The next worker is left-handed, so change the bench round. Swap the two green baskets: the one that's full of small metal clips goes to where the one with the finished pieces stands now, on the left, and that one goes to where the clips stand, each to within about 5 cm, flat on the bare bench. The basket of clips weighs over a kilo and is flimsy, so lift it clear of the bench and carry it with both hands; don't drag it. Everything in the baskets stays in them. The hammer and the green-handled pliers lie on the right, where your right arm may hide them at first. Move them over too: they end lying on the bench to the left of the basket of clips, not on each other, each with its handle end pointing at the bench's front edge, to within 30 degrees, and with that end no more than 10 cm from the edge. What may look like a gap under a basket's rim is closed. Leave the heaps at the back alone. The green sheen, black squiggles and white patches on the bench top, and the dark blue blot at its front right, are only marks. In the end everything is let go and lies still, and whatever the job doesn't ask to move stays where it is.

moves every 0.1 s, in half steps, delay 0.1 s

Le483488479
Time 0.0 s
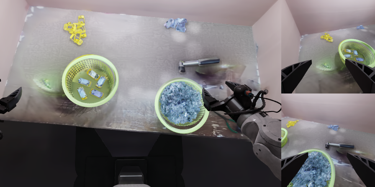C574 R575665310473559577595503531090e625588200 L401665308532558575593497463090e428652202

Le464476460
L499506494e455466451
L500508493e454462453
L500508493e455458456
L500508493e454454460
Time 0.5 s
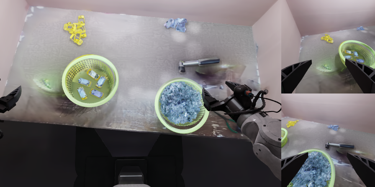C574 R575665310473559577595503531090e625588200 L401664309532556577593497464090e420646194

L499508494e448446459
L499510494e444438458
L501508496e442432461
L502508497
L503506499
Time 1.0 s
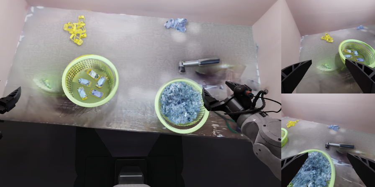C574 R575665310473559577595503531090e625588200 L400665308532558575593498463090e411636186

L502498504
hold
hold
hold
hold
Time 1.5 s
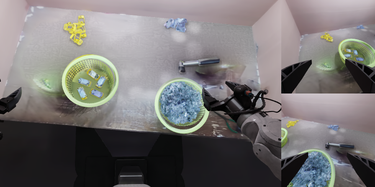C574 R575665310473559577595503531090e625588200 L401665308531558575593497463090e409634185

hold
hold
hold
hold
R508508496497496498500 L507506500497496498500
R517516489493492496500 L514512500492492497500
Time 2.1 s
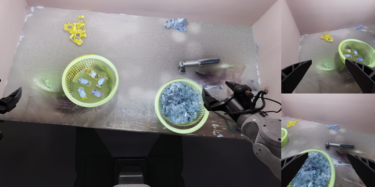C574 R575666310472559575595503532090e625588200 L401665308531558575593497464090e409634185

R524518489493492493500 L519512500493490496500
R524516489493492493490 L518510502495490497493
R524516489494492494490 L516512501493490496493
R525518490494492494494 L516510501493490496500
R525520488492492494500 L516510501493492496500
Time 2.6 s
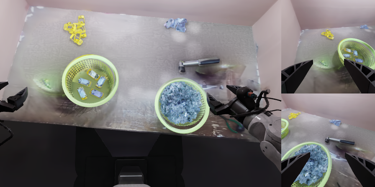C574 R580670307470565570592501539081e624587199 L405668308526562574596492473084e412636185

R524518489493492493493 L518510502493492496495
R524518489493492493493 L516510501493490496495
R522518488492492494500 L518510502495490497500e506502499
R522518488493492493500 L518510502495490497500e501500498
R521518490493490493493 L519514496491492496495
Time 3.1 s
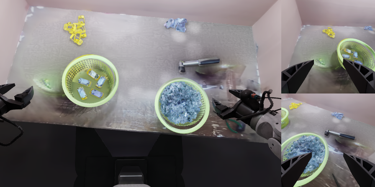C574 R586675303468572562588498547074e624586199 L409671308521566572598487483079e415639185

R519520489492490494493 L518512498492492497495
R521518490493492493500 L518508502495492497500
R522518488493492493500 L516510501493490496500
R519518489493490496494 L515510503493490496500e495498504
R521520490492490494494 L517508504493492496500e472480496
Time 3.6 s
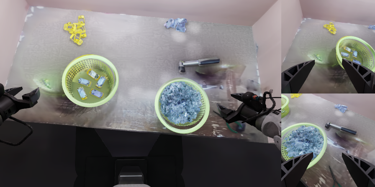C574 R591680300467577554584498555065e625586201 L413674308518570569598483493075e417641186

R521518490493492493500 L517512497492492497500
R521518490494492494500 L517514497492492497500
R520518487492490494493 L518514498492492497491e477484502
R521518490492490494493 L518514498492492497491e478484505
R520518492493492493500 L518514498492494497500
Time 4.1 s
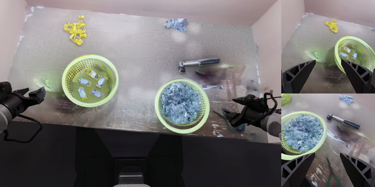C574 R595684297467582546579497561057e625586203 L417677308514574566598480501069e412637186

R519518489493492493500 L517512499492492497500
R519518489493490496493 L518508502493490496500e490500512
R522518488493490496493 L519510500493492496500e490498512
R521518490493490493500 L517512499492492497500
R517516492494492494500 L518510502492492497500
